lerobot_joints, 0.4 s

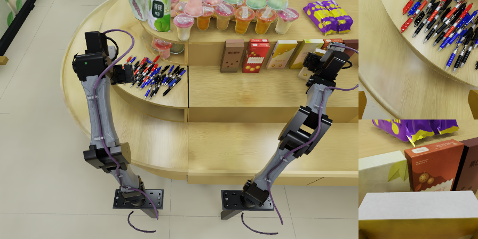R joints -34 119 104 1 -10 -2, 539 -559 277, 89 -39 -24, -40 -92 -2, 75. L joints 10 97 127 -85 0 0, 364 293 351, 56 9 -83, 17 -99 0, 92. Camera -162 34 944, 51 3 -86, 1 -100 -2
{"right_j1.pos": -34.0, "right_j2.pos": 119.2, "right_j3.pos": 103.9, "right_j4.pos": 1.2, "right_j5.pos": -10.4, "right_j6.pos": -1.8, "right_grip.pos": 80, "left_j1.pos": 10.2, "left_j2.pos": 97.3, "left_j3.pos": 126.9, "left_j4.pos": -85.4, "left_j5.pos": 0.4, "left_j6.pos": 0.3, "left_grip.pos": 99}

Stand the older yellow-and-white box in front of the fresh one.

{"right_j1.pos": -32.2, "right_j2.pos": 106.8, "right_j3.pos": 91.8, "right_j4.pos": 2.4, "right_j5.pos": -19.3, "right_j6.pos": -3.9, "right_grip.pos": 55, "left_j1.pos": 10.2, "left_j2.pos": 97.3, "left_j3.pos": 126.9, "left_j4.pos": -85.4, "left_j5.pos": 0.4, "left_j6.pos": 0.3, "left_grip.pos": 100}
